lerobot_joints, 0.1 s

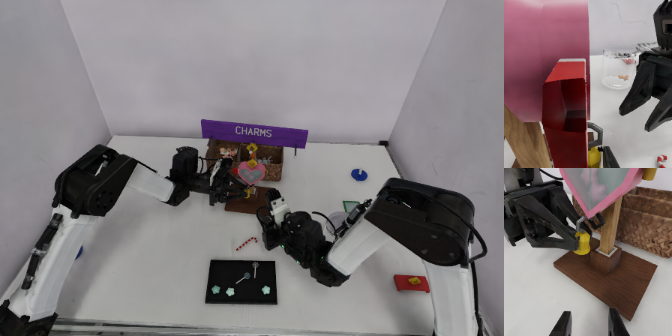R joints 53 119 41 61 21 6, 333 -51 72, 82 51 -27, 53 -85 0, 27. L joints -28 141 85 43 69 15, 407 9 91, -12 -99 -10, -99 13 -3, 17. Camera -163 -11 691, 75 0 -67, 2 -100 2
{"right_j1.pos": 53.4, "right_j2.pos": 118.6, "right_j3.pos": 41.0, "right_j4.pos": 60.5, "right_j5.pos": 20.6, "right_j6.pos": 6.1, "right_grip.pos": 29, "left_j1.pos": -27.6, "left_j2.pos": 141.5, "left_j3.pos": 84.7, "left_j4.pos": 43.0, "left_j5.pos": 68.6, "left_j6.pos": 14.8, "left_grip.pos": 19}

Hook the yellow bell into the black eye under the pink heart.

{"right_j1.pos": 53.4, "right_j2.pos": 118.6, "right_j3.pos": 41.0, "right_j4.pos": 60.5, "right_j5.pos": 20.6, "right_j6.pos": 6.1, "right_grip.pos": 29, "left_j1.pos": -27.1, "left_j2.pos": 142.1, "left_j3.pos": 86.0, "left_j4.pos": 39.7, "left_j5.pos": 70.4, "left_j6.pos": 17.3, "left_grip.pos": 11}
